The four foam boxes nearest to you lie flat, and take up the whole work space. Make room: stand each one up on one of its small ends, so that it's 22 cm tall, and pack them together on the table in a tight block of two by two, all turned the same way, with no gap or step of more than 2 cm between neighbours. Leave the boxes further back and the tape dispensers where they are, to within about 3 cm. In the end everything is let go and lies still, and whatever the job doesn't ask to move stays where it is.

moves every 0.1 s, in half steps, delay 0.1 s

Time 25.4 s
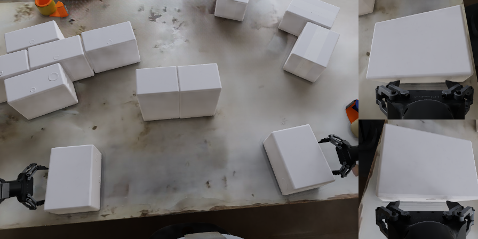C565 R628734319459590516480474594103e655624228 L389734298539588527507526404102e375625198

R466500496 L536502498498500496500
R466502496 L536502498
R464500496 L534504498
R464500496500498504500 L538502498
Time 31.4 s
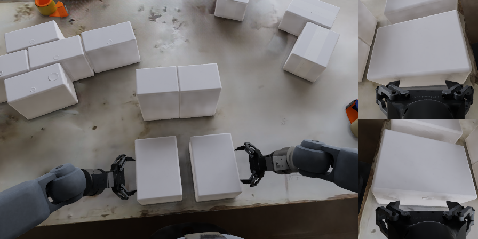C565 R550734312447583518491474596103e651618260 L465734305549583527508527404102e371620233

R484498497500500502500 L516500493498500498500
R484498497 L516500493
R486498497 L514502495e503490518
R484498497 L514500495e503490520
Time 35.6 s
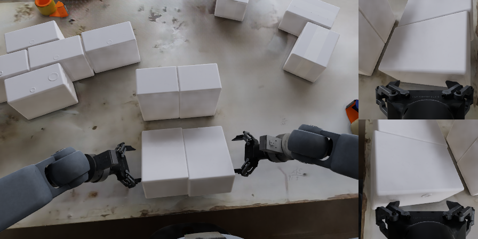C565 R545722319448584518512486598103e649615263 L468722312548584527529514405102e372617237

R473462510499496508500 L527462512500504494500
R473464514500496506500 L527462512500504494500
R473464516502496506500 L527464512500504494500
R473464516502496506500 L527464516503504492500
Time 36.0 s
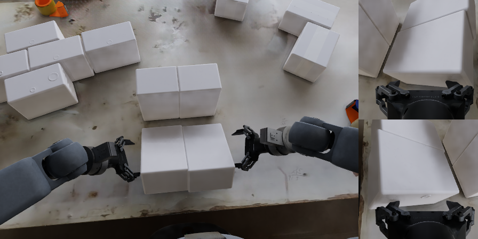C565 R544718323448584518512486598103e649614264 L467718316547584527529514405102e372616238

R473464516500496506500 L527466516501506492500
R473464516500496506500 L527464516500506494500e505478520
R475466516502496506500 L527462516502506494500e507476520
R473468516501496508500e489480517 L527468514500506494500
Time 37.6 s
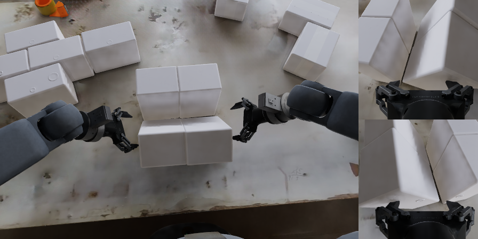C565 R543707343448584518512486598103e642606275 L466706336548583527529515405102e377606252

R472478524501496508500 L525478524500504494500
R473480522500496506500e482486525 L524480526500504494500
R472480524500496506500e480486525 L522480526500504494500
R472480524500496506500 L525480524500506494500
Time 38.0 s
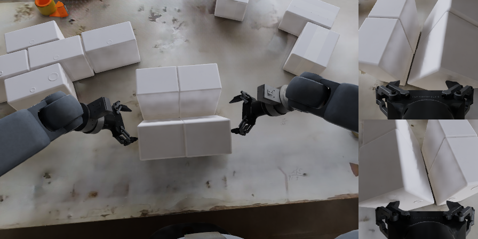C565 R542706349448583518513486598103e640605279 L465705342548584527529514405102e379604256

R474482522500496506500 L524480526500506494500
R472484524502496506500 L524482526500504494500
R472484524502496506500 L522484527502502494500
R472486524500496506500 L522486526502504494500
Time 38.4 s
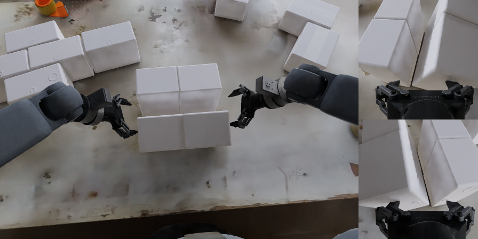C565 R542705355448583518512486598103e637604283 L465705348548583527529514405102e381603261

R472486524500496506500 L522488526500504494500
R472486526502496506500 L522488526500504494500
R472486524502498506500 L522486527500504494500
R473488520 L523488522500504494500
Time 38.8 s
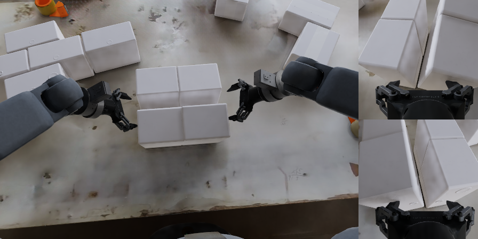C565 R541705360448583518512486598103e634603286 L464705353548583527528514405102e383603264

R473488514500496506500 L525488518
R473490516500496506500 L525490518
R474492522500496506500 L525490524
R472492524500496506500 L522492526
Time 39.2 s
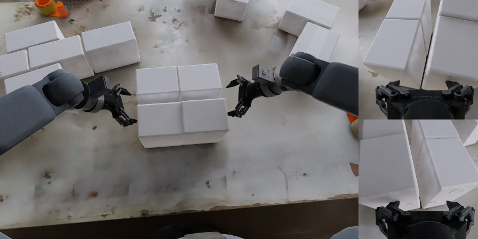C565 R541706365447583518512486598103e632604290 L464706358549583527528514405102e385602268

R472492524 L522492526
R472494524 L522494526
R472496524 L522496526
R473494516 L523494518
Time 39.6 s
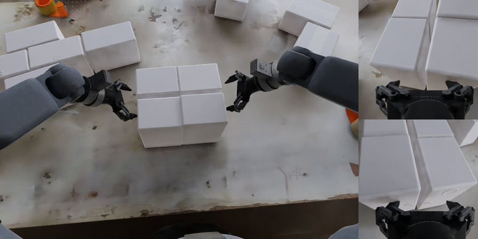C565 R540707370447583518512486598103e629605293 L464707363549583527528514405102e387603272

R482496505 L518492505
R490500499 L512494499
R492504497 L508496497
R496508498 L504498496
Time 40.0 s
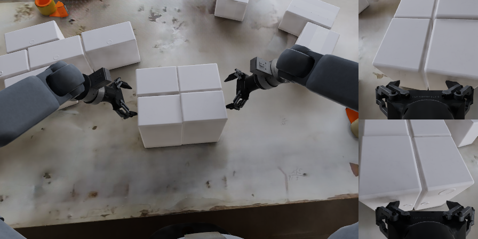C565 R540708372446582518512486598103e628606294 L464707365550582527528514405102e388603273

R500510496 L498500496
R504510496 L494500496
R510496499 L488494497
R516486499 L484488497
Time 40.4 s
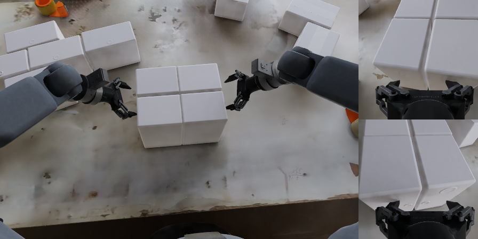C565 R541709371445582517511487599103e628606294 L463707364551582526527514405102e387603272

R520476505 L480482499
R518474505 L480484497
R516474505 L480486497
R518474503 L480486497
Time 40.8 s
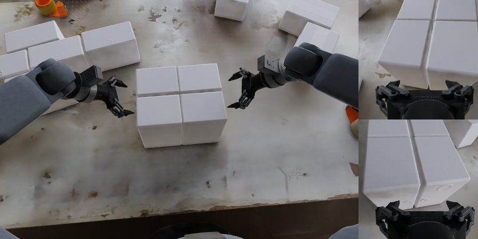C565 R544705371445582517511487599103e630605291 L459702364552582526527514405102e386602269

R518474503 L480486497
R514480503 L484488497
R514482503 L482488497
R518480503 L480484497
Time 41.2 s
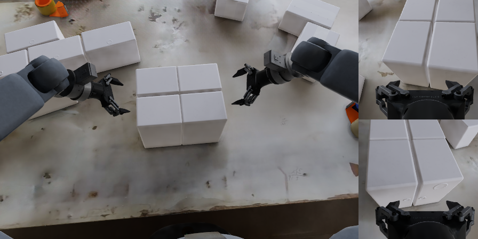C565 R547700372445582517511487599103e632603289 L457699364552581526526514405102e385601267

R520476505 L476480498
R522476505 L476480496
R522476505 L476482496
R522476505 L478482497
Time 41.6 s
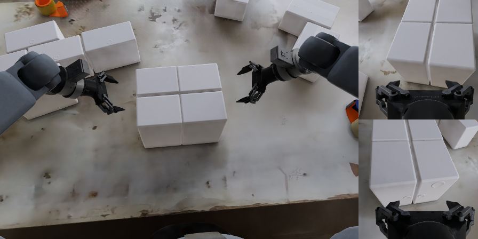C565 R551696372445582517511487599103e633602287 L453695363552581526526514405102e384601264

R522476507 L476482496
R520480505 L478484497
R512488505 L486494499
R504494504 L494502500
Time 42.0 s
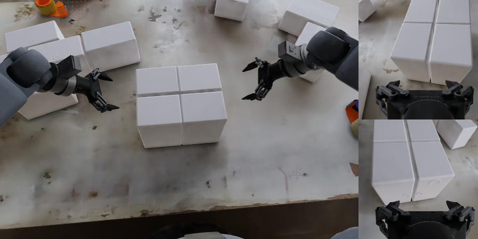C565 R554692372445582517511487599103e634601285 L450691363552581527527514405102e383600262

R502498502 L496504498
L498504496
L498504496
L498504496
L498504496
L498504498
L498504498
hold
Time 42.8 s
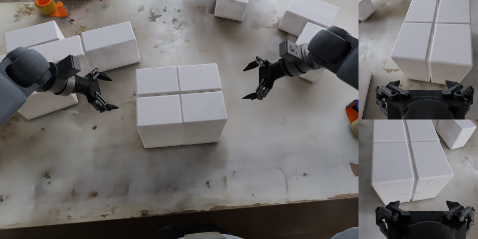C565 R554692372445582517511487599103e635601285 L449691363551582526527514405102e383600262

hold
hold
hold
hold
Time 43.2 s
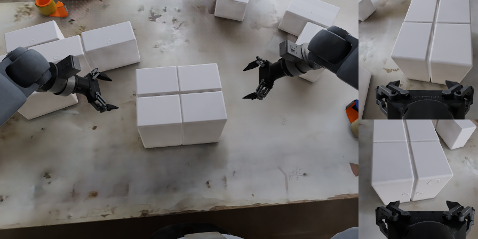C565 R554692372445582517511487599103e635601285 L449691363551582526527514405102e383600262

hold
hold
hold
hold
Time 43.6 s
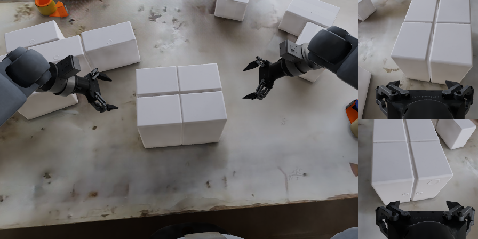C565 R554692372445582517511487599103e635601285 L449691363551582526527514405102e383600262

hold
hold
hold
hold
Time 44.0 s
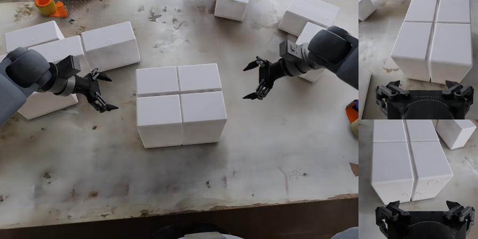C565 R554692372445582517511487599103e635601285 L449691363551582526527514405102e383600262

done
